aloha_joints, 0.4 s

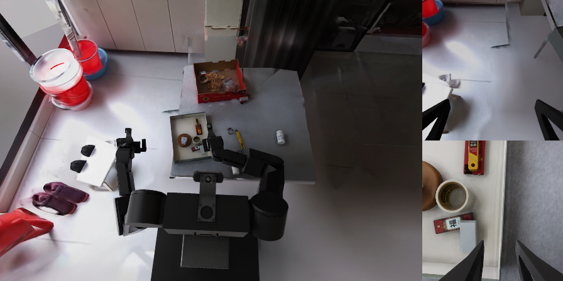R joints -47 14 77 -98 -41 -61 74, 443 1 69, 42 13 -90, 27 -96 -1, 35. L joints 2 -23 20 102 26 -13 -59, 432 408 100, 78 3 -62, 2 -100 -3, 99. Camera -160 -11 1255, 47 1 -88, 4 -100 1
[0.028, -0.402, 0.351, 1.774, 0.448, -0.226, -1.024, 0.99, -0.826, 0.246, 1.352, -1.702, -0.715, -1.060, 1.285, 0.35]

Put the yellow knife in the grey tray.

[0.028, -0.402, 0.351, 1.774, 0.448, -0.226, -1.024, 0.99, -0.850, 0.395, 1.290, -1.715, -0.842, -0.928, 1.232, 0.40]
